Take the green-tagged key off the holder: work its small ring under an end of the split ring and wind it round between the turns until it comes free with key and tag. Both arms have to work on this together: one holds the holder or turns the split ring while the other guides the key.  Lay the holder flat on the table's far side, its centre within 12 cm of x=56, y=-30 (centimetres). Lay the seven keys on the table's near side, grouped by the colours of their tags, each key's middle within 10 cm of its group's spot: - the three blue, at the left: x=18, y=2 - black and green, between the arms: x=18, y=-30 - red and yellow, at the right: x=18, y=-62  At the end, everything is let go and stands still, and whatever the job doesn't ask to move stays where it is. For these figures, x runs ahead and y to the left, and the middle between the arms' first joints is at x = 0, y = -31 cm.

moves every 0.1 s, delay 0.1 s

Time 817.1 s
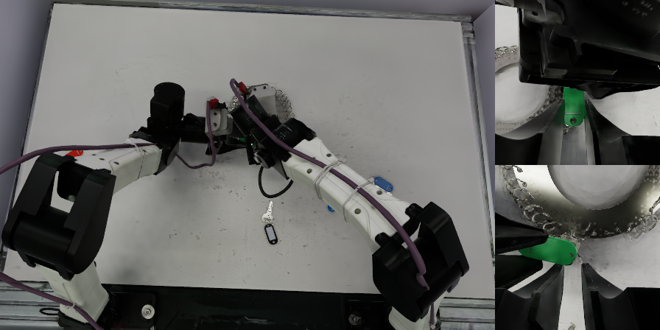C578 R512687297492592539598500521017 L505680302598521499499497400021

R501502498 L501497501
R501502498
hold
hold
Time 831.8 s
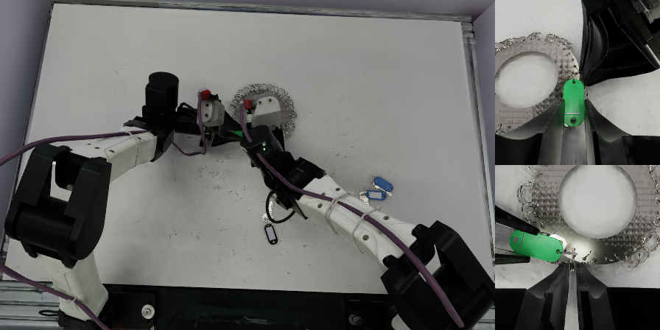C578 R511687304483567572597500524006 L502681307598520496496497400021

R500501498
R500501498
R500501498
hold
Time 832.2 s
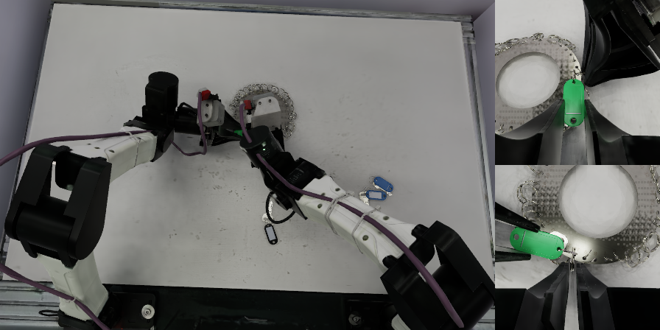C578 R511687303483568572597499524006 L502681307598520497497498400021

hold
hold
hold
hold
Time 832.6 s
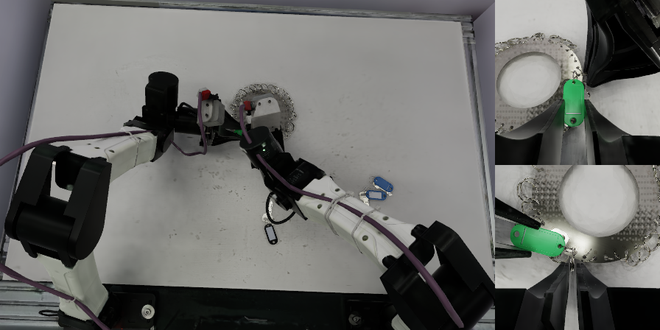C578 R510687303482568571597500524006 L502681307598520497497498400021

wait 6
L498501499
L496501498
L495502497
L494502496
L493502495
L492502495
R501499501503500501494 L492503495
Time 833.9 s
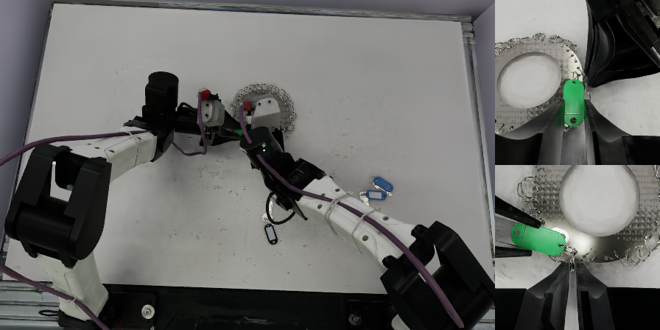C578 R510687303482568571597500525006 L502681307598520497497499400021

R501500500506500501494 L492503496
R501500500510500503494 L492504496
R500500501514501503494 L492505497499500501490
R501500503517501503494 L492505498
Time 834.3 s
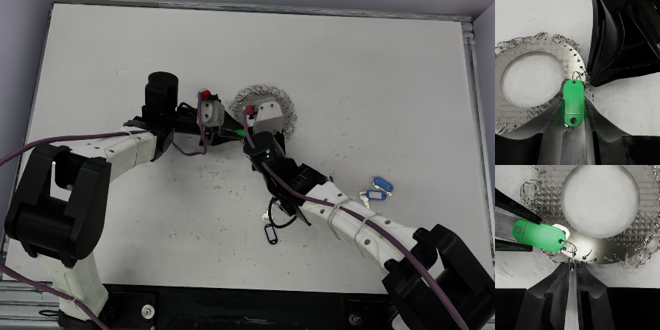C578 R510687302479563575597503525006 L502681307598520497497499400021

R501499504519502502494 L492505500499500502490
R501498505520502503494 L492505501
R502497506521502503494 L493504503500500502490
R501496508522502504494 L493503505
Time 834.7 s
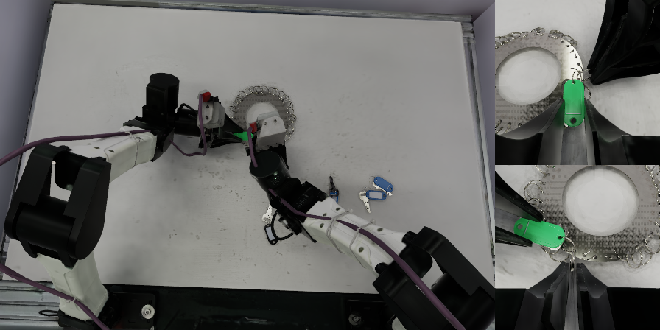C578 R510688301476551582596502526006 L501682306597522496496497400021

R501497509522503504494 L494504506501499502490
R501500509520503503494 L494505505
R501500507519503503494 L494506504500499503490
R501500506515503503494 L494506504500499503490
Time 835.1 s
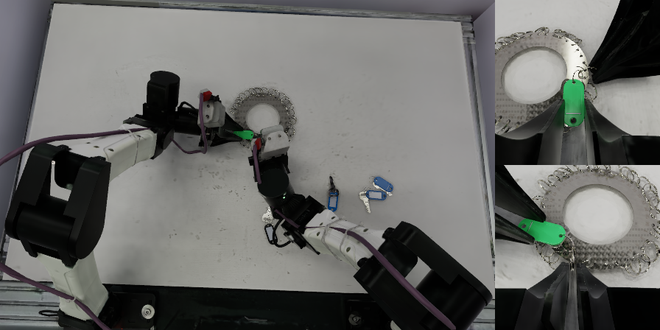C578 R511687301474533591596501527006 L501682307597523495496498400021

R501500505513503503494 L495506503499499503490
R501500505509503502494 L495507502
R501500505507503501494 L495507502
R501500504505503500494 L495506502
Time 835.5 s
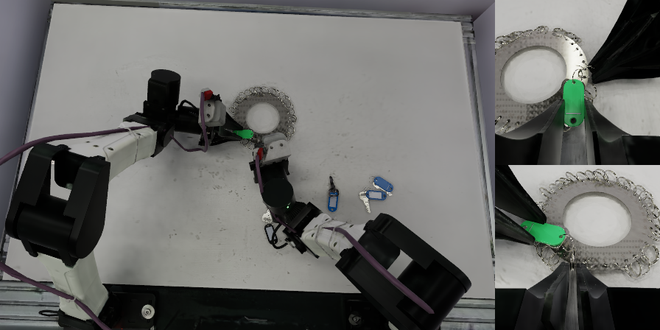C578 R510687302474525593596501526006 L501683307597524495496498400021

R501501503504502500494 L495505502
R500503502503502500494 L495505501
R501503502 L495505501
R501502502 L496504500
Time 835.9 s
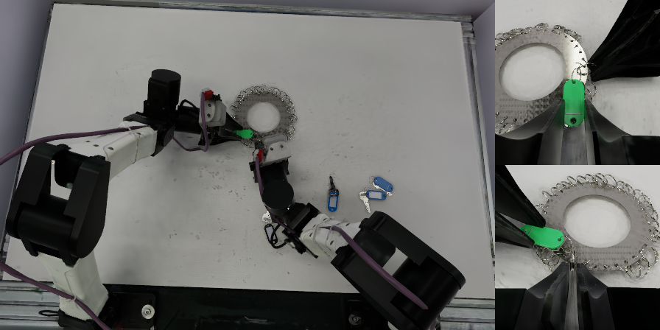C578 R510687302475523594597500526006 L501683307597525495496498400021

R501500502 L497502501
R502500502 L497501502
R502500502 L497501502
R502500502 L498501502
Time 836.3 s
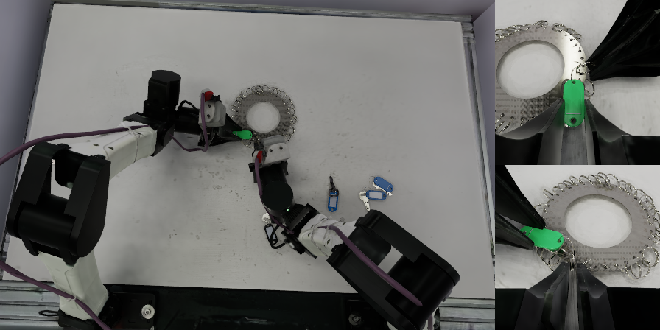C578 R510687302475522594597500526006 L501684307597525495496498400021

R502500502 L498501501
R502500502 L498501501
R502500502 L498501501
R502500502 L498501501
R502500502 L498501501
R501500501 L498501501
L498501501
hold
R502500501
R502500501
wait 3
L501501499
L501501498
R502501499 L502501496
R502501498498500499494 L503501495
R502501497 L503501495
R502502497497500499494 L503501495
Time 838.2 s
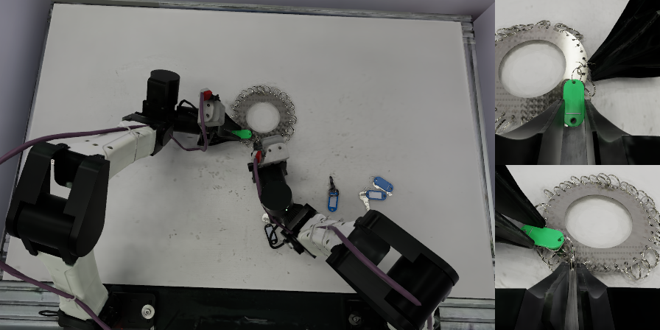C578 R510687302475522594597500525006 L500684307597525496496498400021

R502501497497500499494 L503501495
R502501497497500499494 L503501494
R502502496497500499514 L503501495
R502501496 L503500496
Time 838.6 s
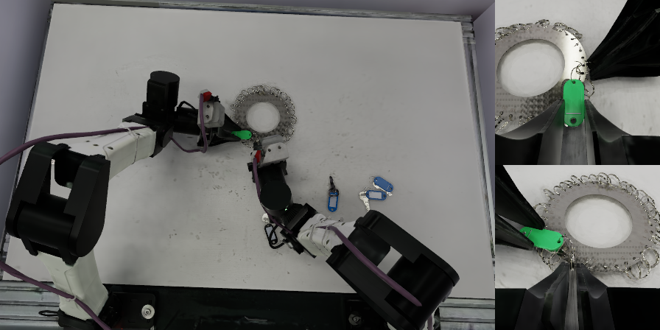C578 R510687302476523594597499525007 L500684307597525496496498400021

R502501497 L503498497
R494497497499496502491 L505495495
R491495497500495504490 L505494495500503498490
R491496497500495504493 L505494495500503498490
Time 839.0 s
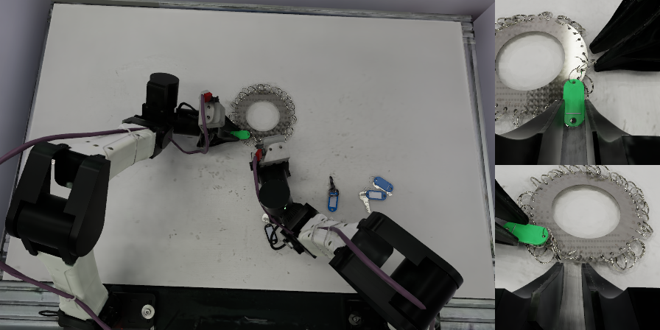C578 R513688302481525595598496521010 L499686308596527499499498400021

R491498497500495503500 L505494495500503498490
R493498498500496503500 L504494496500502498490
R494497500501497502500 L503494496
R496496501 L503494496
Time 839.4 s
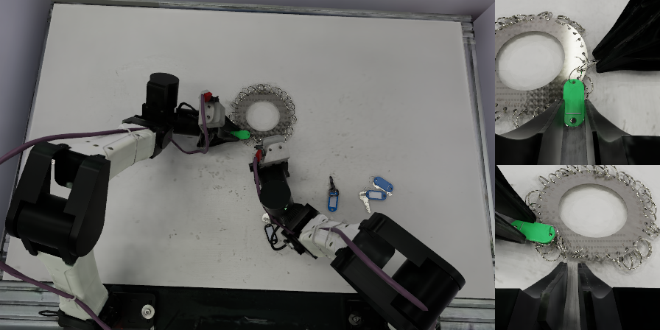C578 R511689301477526594597498525009 L499686308596527499499497400021

R498496501 L504494496
R499496501 L504494496
R500497501 L504494496
R500498501 L504494497
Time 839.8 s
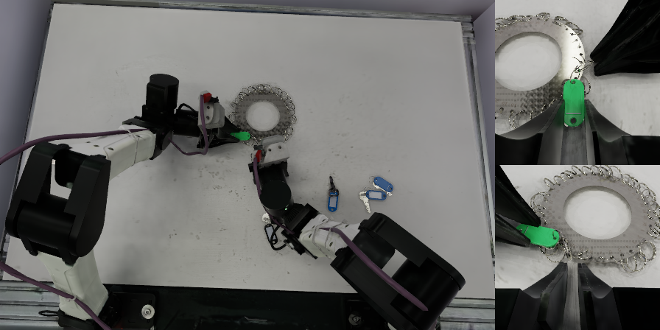C578 R510688302476525594597500525009 L499686307597526498499496400021

L504495498
L503494500
L503494500
L502494500
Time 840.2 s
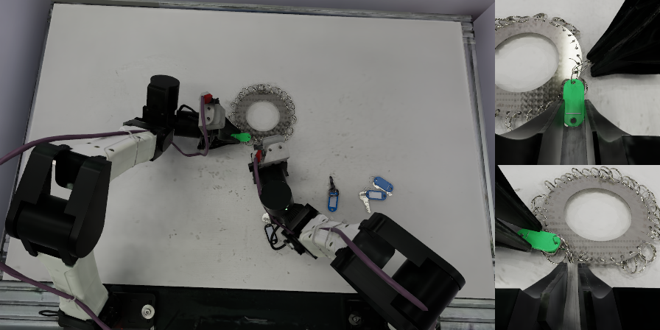C578 R510688302475525594597500525009 L500686306597526498499496400021

L502495500
L502496500
L501498500
hold
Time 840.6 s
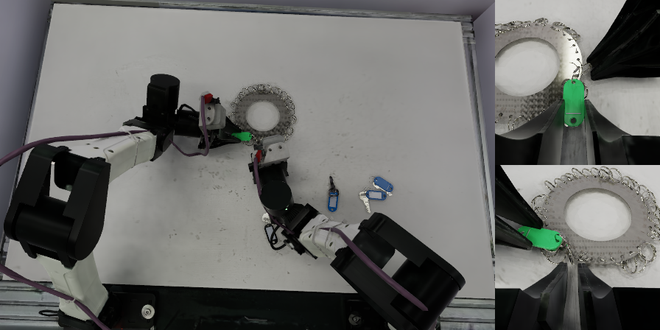C578 R510688302475525594597500525009 L500684306597525498498498400021

hold
hold
hold
hold
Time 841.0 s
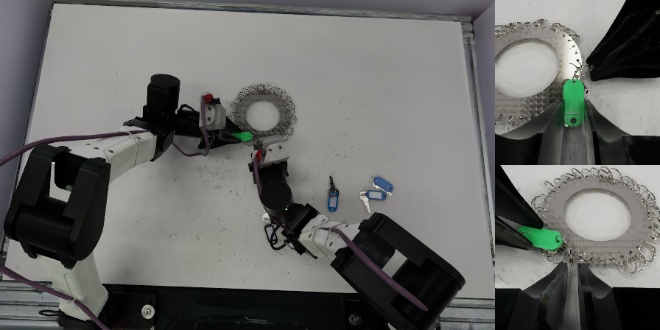C578 R510688302476525594597500525009 L500684306597525498498498400021

hold
hold
hold
hold
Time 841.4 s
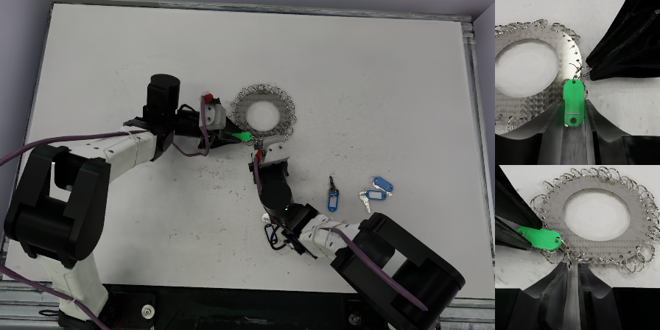C578 R511688302476525594597500525009 L500684306597525498498498400021

hold
R499500501499500500500
R498500502497500500500
R497500503496500499500
R495499503495500499500
R494498504495500500500
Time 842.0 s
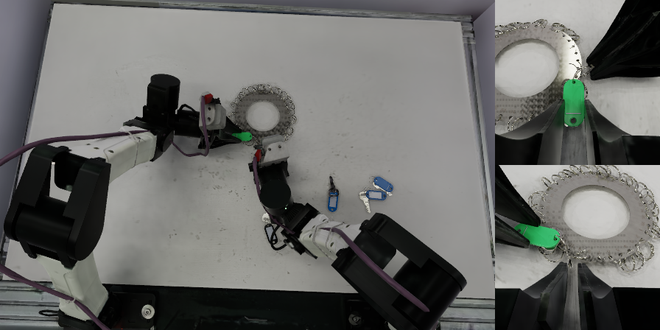C578 R511688302477527593597498525009 L500684306597525498498498400021

R495498503493500500500
R496500501488500499500
R496501501484500498500
R495502500479499497500
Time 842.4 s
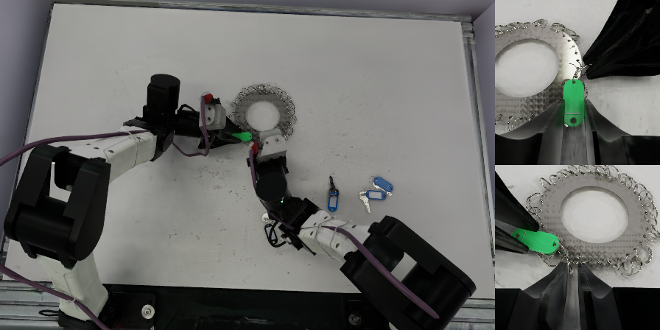C578 R511687303479533592597497524009 L500684306597525498498498400021

R495505498474499495500
R497511494470499494500
R499515491467499492500
R502518487466499491500
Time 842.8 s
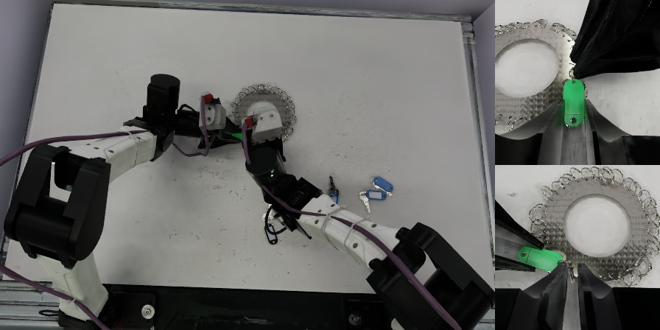C578 R508683307480550584597499524009 L500684306597525498498498400021

R504519485465499491500
R505522483464499490500
R506530481463499489500
R508536478461499488500
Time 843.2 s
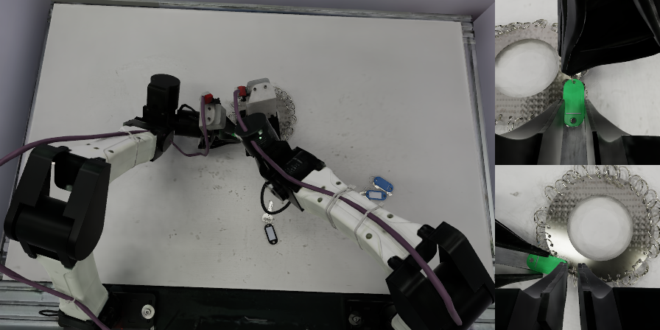C578 R507679310482569570597500525009 L500684306597525498498498400021

R509535476460500488500
R509530475463500489500
R509526475466501490500
R510524473472501491500
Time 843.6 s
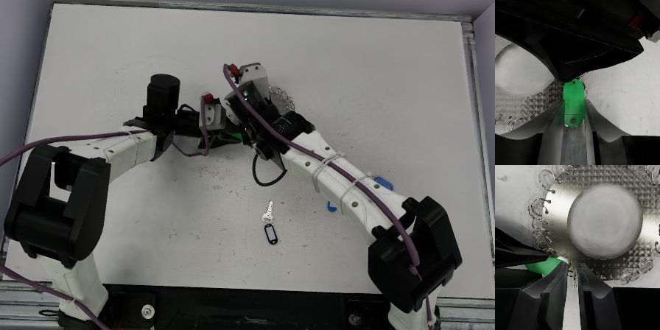C578 R507683310487586550597500525009 L500684306597525498498498400021

R510522474476501492500
R510520476481501494500
R507517479486501496500
R505516483489502497500
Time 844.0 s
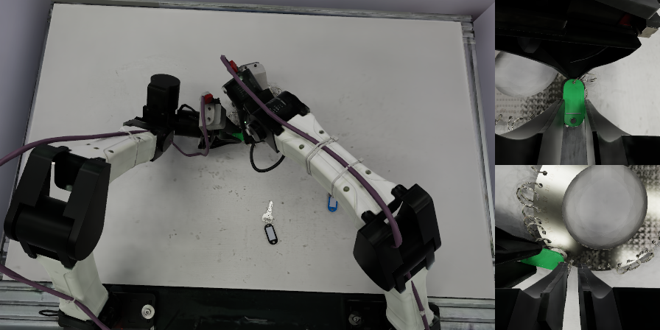C578 R509685307491592538597499526009 L501684306597525497498498400021

R503515487491502498500
R502514489492502498500
R502512491493502499500
R501510493495501499500
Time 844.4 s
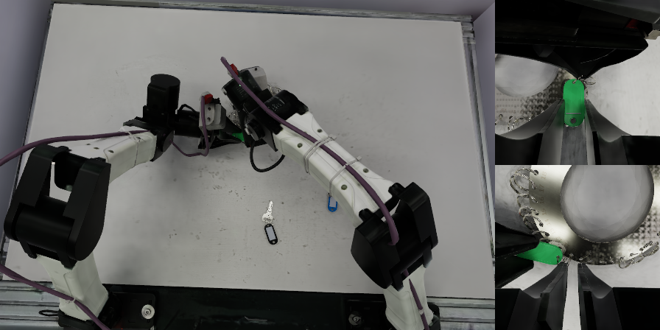C578 R509686305492594534597499525009 L501684306597525497498498400021

R502510494496501499500
R502509494497500499500
R502509494497500498500
R502509494497499498500
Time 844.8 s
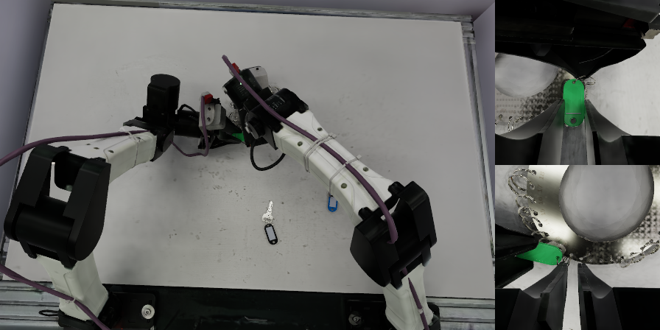C578 R509686305492594533597500524009 L501684306597525497498498400021

R502509495497499498500
R502508495
R502508495
R502508495
R502508495
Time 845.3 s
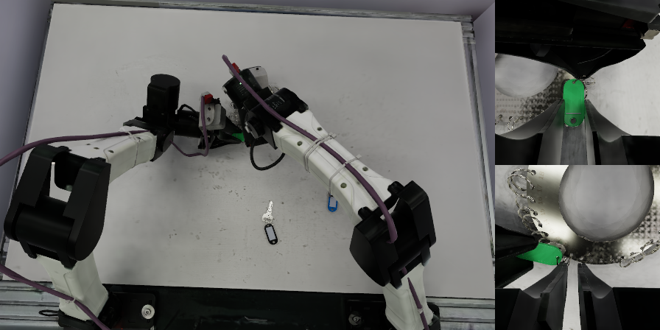C578 R509686305492594533597500524009 L501684306597525497498498400021

R502508495
R502508495
R502508495
R502503495498499499500
R502499495
R502499492499503499500
R502499489500507499500
R502499489500507499500
R501499487500511499508
R498499486500514499508
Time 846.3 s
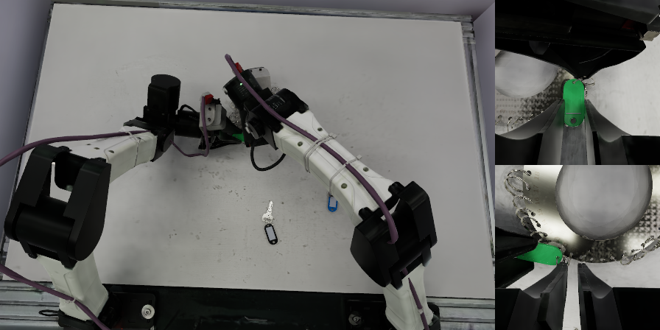C578 R509686305493594533598501518010 L501684306597525497497497400021

R497499486500517498506
R495500487500519499500
R496499489500514498500
R497499490499508499500
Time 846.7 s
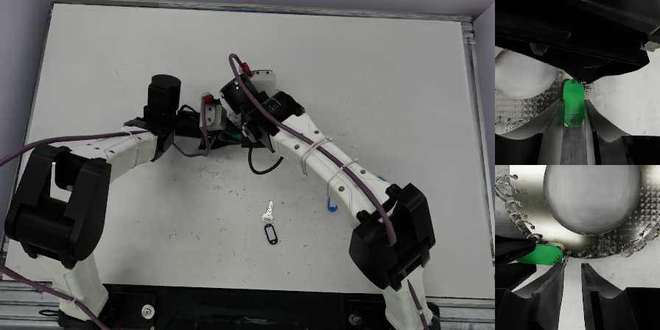C578 R509686303500594534600501499016 L501684305597525497497497400021

R497499491499503498500
R497499492
R497499492 L500500502
R497499493
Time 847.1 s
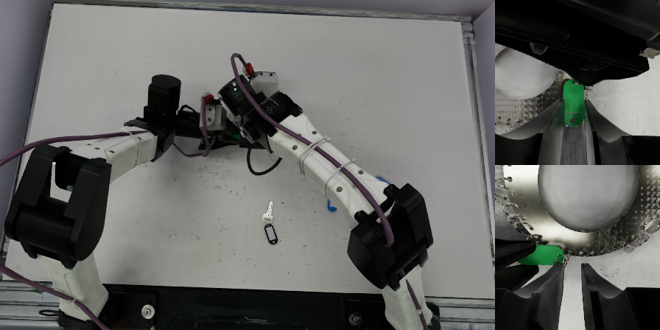C578 R509686303501594534600501495016 L501684305597525496497497400021

R497499493
R498499495 L500499502
R498499496 L500499502
R498499496 L500499502
